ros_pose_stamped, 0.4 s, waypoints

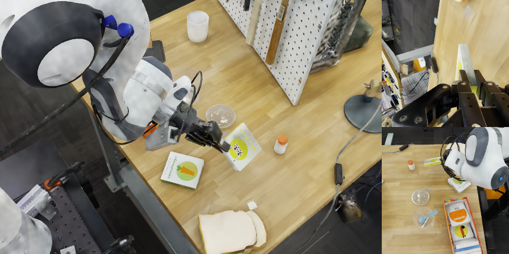R 528 -75 119, 47 -67 -58, -17 57 -80, 13. Camera 147 -454 944, 35 47 -81, 81 -59 0
pose: {position: {x: 0.5281, y: -0.0753, z: 0.1194}, orientation: {x: -0.187, y: 0.868, z: -0.425, w: 0.178}}
gripper: {position: 0.0130}

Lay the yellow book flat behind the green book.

pose: {position: {x: 0.5595, y: -0.1027, z: 0.0769}, orientation: {x: -0.139, y: 0.891, z: -0.384, w: 0.199}}
gripper: {position: 0.0001}
